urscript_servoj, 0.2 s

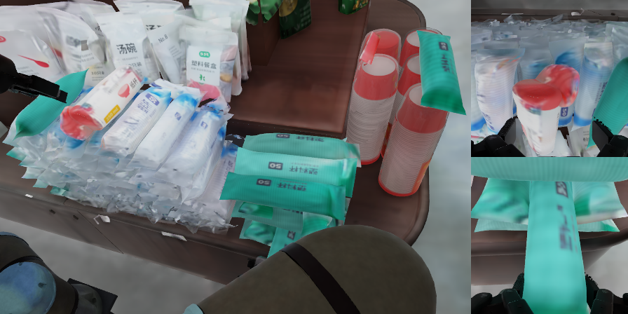R joints 139 -68 152 -197 -116 -133, 236 -82 103, 55 -3 -84, -4 -100 0, 67. L joints 72 -128 112 -103 -81 -15, 370 454 537, 49 2 -87, -1 100 2, 88. Camera -18 -220 965, 55 33 -77, 33 -93 -17
servoj([2.4260, -1.1848, 2.6467, -3.4325, -2.0174, -2.3239]) # right
rq_move(60) # right
servoj([1.2628, -2.2272, 1.9606, -1.8054, -1.4146, -0.2539]) # left
rq_move(0) # left

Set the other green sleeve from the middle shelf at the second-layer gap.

servoj([2.3824, -1.1720, 2.6327, -3.4494, -1.9993, -2.3683]) # right
rq_move(177) # right
